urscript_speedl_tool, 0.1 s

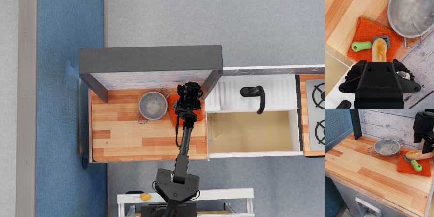R 81 1093 140, 0 100 1, -67 0 74, 50. Camera 1156, 0 100 10, 100 0 0

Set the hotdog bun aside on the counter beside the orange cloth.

speedl(in_tool([-0.008, 0.002, 0.056, 0.00, 0.00, 0.00]), a=5)
rq_move(0)
